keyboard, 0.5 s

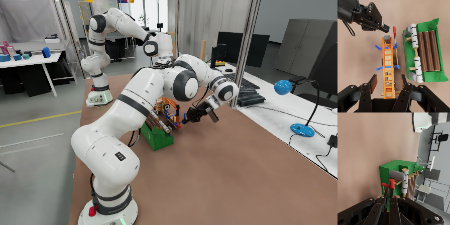R 95 588 832, -82 56 -15, -51 -82 -27, 7. L 3 471 984, 9 97 -22, -92 -1 -40, 58. Camera 716, 0 53 85, 100 0 0

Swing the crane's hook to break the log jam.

R> x1 L> d6 f30 s7 x1
